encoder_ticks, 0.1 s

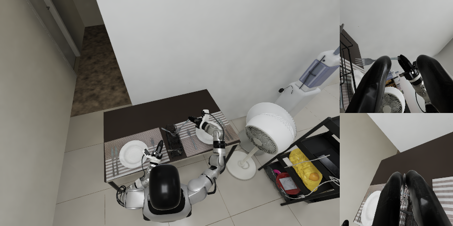R joints -65 -61 18 38 89 58 19, 426 -187 292, 76 60 -23, 38 -71 -60, 2. L joints -15 27 -52 -35 -82 -36 18, 293 9 256, 87 -40 29, -37 -12 92, 30. Camera -123 -26 1061, 62 -4 -79, -9 -100 -3
1309,1353,2257,2477,3056,2706,2269,2,1874,2354,1460,1654,1112,1642,2256,30

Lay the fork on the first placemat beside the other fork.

1402,1342,2190,2339,3132,2664,2184,0,1874,2354,1460,1654,1112,1642,2256,31
